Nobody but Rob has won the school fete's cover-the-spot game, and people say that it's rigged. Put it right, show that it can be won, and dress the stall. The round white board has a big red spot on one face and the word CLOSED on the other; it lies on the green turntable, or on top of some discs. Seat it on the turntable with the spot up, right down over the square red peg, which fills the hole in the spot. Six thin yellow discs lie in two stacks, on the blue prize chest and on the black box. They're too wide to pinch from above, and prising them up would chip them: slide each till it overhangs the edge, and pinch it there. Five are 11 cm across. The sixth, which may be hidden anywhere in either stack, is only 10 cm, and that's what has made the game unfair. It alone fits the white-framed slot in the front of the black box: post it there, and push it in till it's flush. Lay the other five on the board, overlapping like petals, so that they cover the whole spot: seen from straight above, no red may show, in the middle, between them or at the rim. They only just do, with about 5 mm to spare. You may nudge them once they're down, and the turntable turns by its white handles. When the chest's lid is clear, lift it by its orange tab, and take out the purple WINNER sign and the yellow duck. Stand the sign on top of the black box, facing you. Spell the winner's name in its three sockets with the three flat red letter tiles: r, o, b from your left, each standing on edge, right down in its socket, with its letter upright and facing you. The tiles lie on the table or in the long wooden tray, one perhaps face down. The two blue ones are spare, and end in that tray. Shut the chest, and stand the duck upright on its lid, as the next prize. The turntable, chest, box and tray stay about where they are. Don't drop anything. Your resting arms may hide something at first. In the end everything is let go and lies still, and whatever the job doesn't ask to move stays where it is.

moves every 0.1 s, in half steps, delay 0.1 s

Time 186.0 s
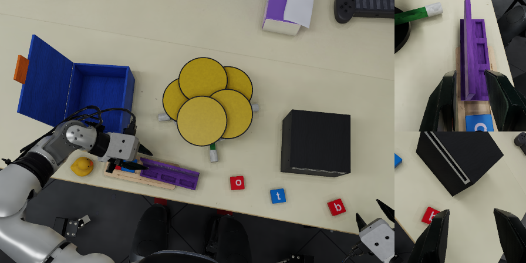C576 R585677255484561577567449554043e567650180 L476697279576562482476501403027e424644254

L500504502502502500480
L502502500500502500487
L502502498500502500495
L502502498500502500495
L502502498500502500495
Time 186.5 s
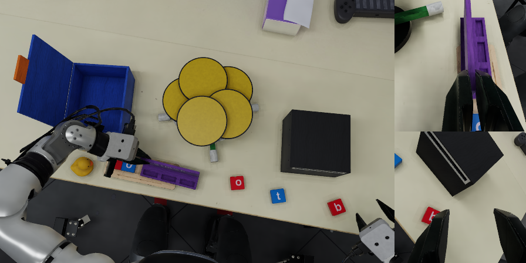C576 R585677255484561577567449554043e567650180 L475697279576562482476501403006e424644254

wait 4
L506470499
L514436499
L549406499500498500495
L577398500498494498495
L593398500496494499495
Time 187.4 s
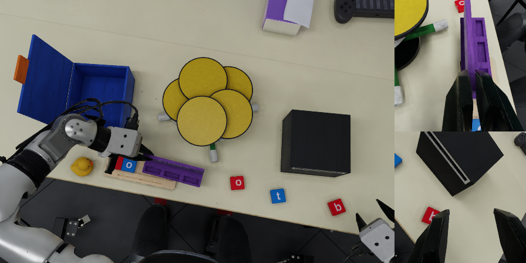C576 R585677255484561577567449554043e567650180 L480686280575563483476503403006e424639254

L593400500496492499495
L587424501496492499495
L581446500496492499495
L576458503496494499495
L578468506500494498495
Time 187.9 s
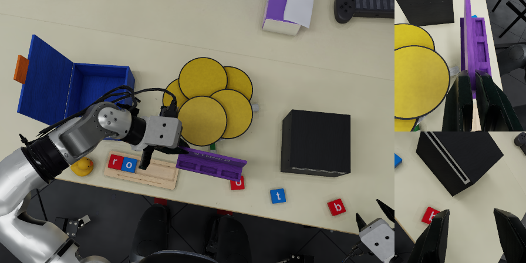C576 R585677255484561577567449554043e567650180 L500670280576563484479501402006e430632259

L581480510500492498495
L581486512501490496495
L561486509501494496495e539506525
L559486512501494496495e543508523
L570486514502492498495
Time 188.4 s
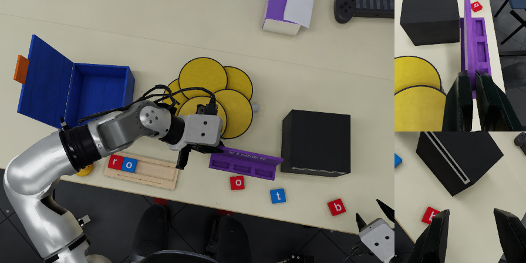C576 R585677255484561577567449554043e567650180 L515668281576563485482500402006e440631266

L583486511504492497495
L562484515503492495495
L560486516503492495495
L568490516503492495495
L583492511502494498495
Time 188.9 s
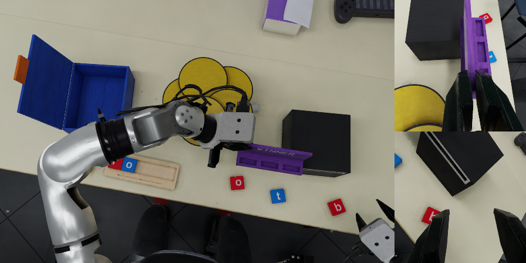C576 R585677255484561577567449554043e567650180 L529668282576563489485500401006e452633271

L561490513502494498495
L558492520503492495495
L560498518503492495495
L567500512504494497495
L553496521504492497495
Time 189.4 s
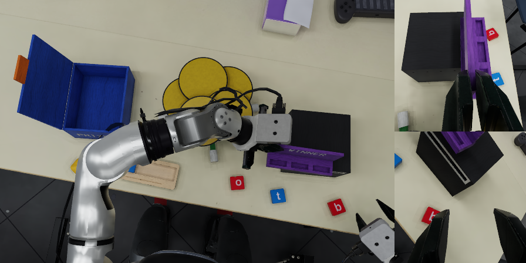C576 R585677255484561577567449554043e567650180 L546671282577563489487499401006e468635272

L536492520504494497495
L526496518506496497495
L523500514506498499495
L520504511
L516502511
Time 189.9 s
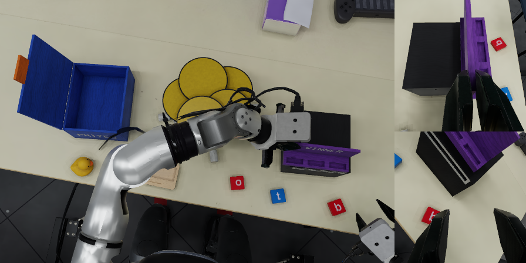C576 R585677255484561577567449554043e567650180 L554672283577563491489499401006e477636270

L514500512506496497495
L514502510
L514502508
L514502510
L508500509
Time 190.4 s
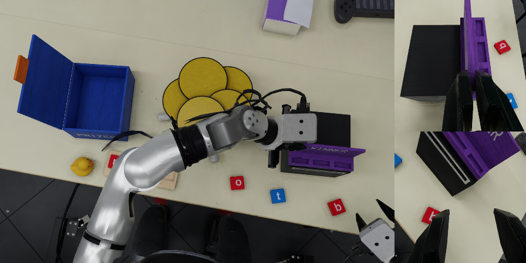C576 R585677255484561577567449554043e567650180 L558674284578562492490499400006e481638269

L502496510
L499494506
L499494506
L499494506
L499494506
L499494506
L501494504
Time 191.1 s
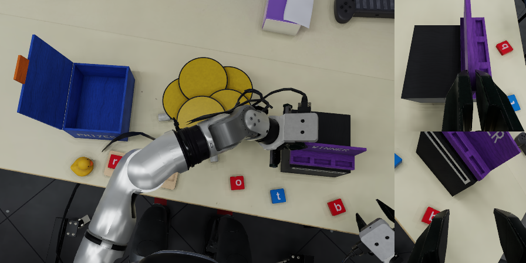C576 R585677255484561577567449554043e567650180 L558675284578562492491500400006e482638268

L500496502
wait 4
L500506500
L500512500
L500516500
L498520500
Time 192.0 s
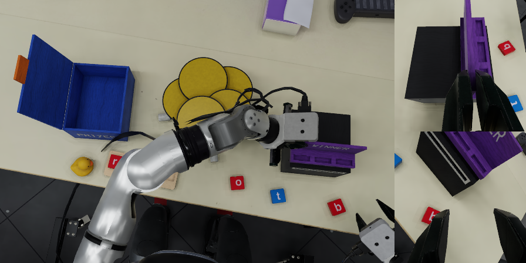C576 R585677255484561577567449554043e567650180 L558675285578562494491501400006e481638268

L500514498
L502508498
L501504496500502498519
L501504496500500498519
L499504496498500500514
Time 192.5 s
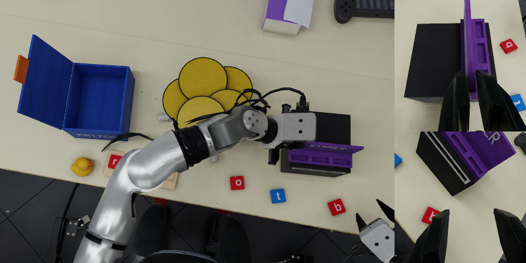C576 R585677255484561577567449554043e567650180 L558676286579561494491502400016e481640269

L499506496
L500504498
hold
hold
hold
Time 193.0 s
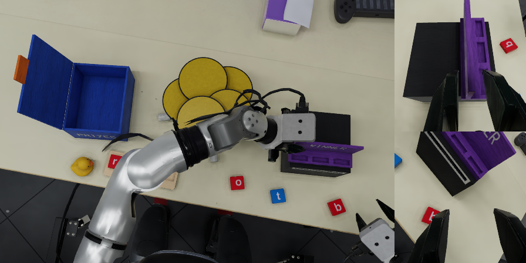C576 R585677255484561577567449554043e567650180 L558677285579562494491502400023e481640269

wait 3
L486466501502498498500
L474434501
L463426497501494496500
L459436497501490496500
L453446498501488494500
L456444494503490493500
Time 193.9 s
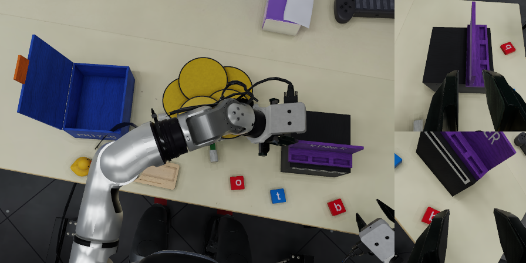C576 R585677255484561577567449554043e567650180 L550665288580560500498503400023e471633271

L456444494503490493500
L457444496503490493500
L455444496503488493500
L455444498503488493500
L455444498503488493500
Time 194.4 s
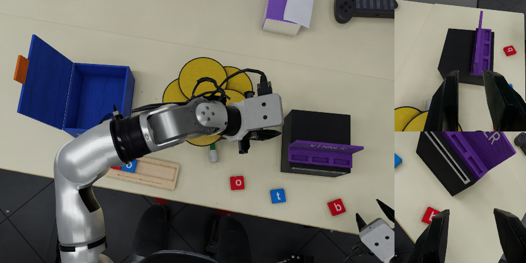C576 R585677255484561577567449554043e567650180 L539654289582557510509506401023e459628271

L453444500505488493500
L451444501505488493500e460496491
L453444498503488495500e466500490
L453444500503488493500
L450446505505486493500
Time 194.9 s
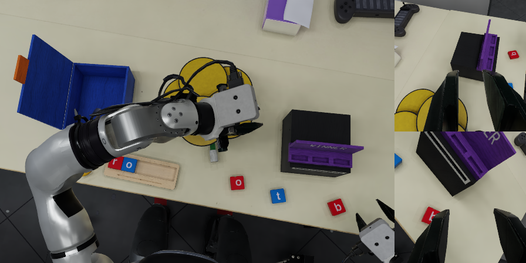C576 R585677255484561577567449554043e567650180 L529642291582553521519508402023e449626268

L450450503505488493500
L451450501505488493500
L440462505505484493500
L430474506505482493500e452516480
L422478508506480491500e447524477
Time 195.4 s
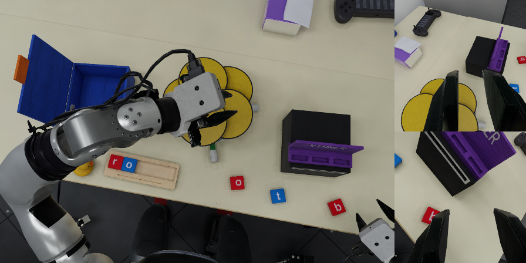C576 R585677255484561577567449554043e567650180 L516632293581548533532510406023e440624263

L445482502505486493500
L448484503507486493500
L444494506505486493500
L431498510507482493500
L436496505507482493500
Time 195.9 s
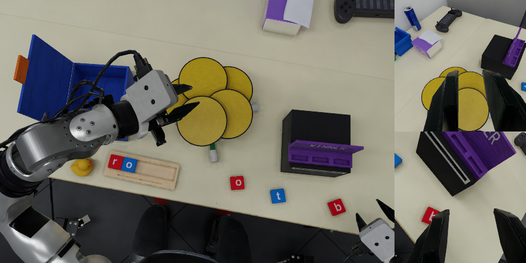C576 R585677255484561577567449554043e567650180 L501630296578543546546511412023e430628257

L436498505507484493500
L436498505504484491500
L435496510506484491500e468512447
L435492510509482492500e474504444
L435490510511482492500
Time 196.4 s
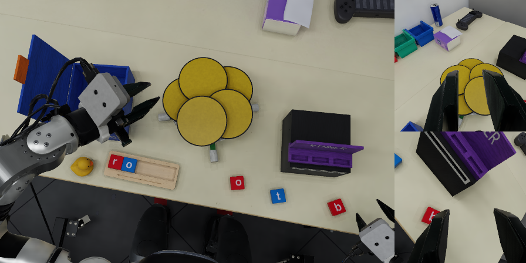C576 R585677255484561577567449554043e567650180 L485632299572538558560509420023e421629244

L434484508513482492500
L437490509509484492500
L439492509508484490500
L435500512506484491500
L433506512504482489500
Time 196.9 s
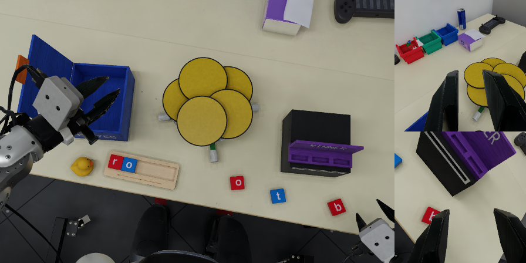C576 R585677255484561577567449554043e567650180 L469629301563529572572512431023e419625229

L431510514502482489500
L426512515502480489500
L426516515503480491500e497512482
L423520514505480493500e493516485
L424532516501480496500
